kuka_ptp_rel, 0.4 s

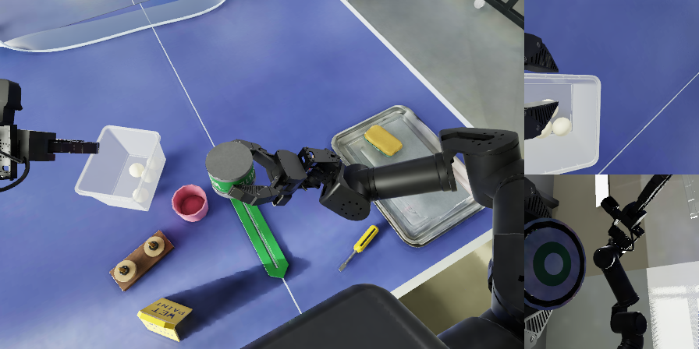R joints -53 -57 99 -101 95 54 -39, 396 -39 272, 21 85 49, -98 16 14, 88. L joints -87 39 -69 -66 57 69 -30, 652 212 166, 36 -36 -86, -60 -80 9, 36. Camera 145 5 756, 39 -20 -90, -45 -89 0

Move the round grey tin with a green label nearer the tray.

R: PTP_REL {A1 0.41, A2 -2.18, A3 0.60, A4 -4.06, A5 -3.16, A6 -2.93, A7 0.85}
R: GRIP(74.3)
L: GRIP(35.8)
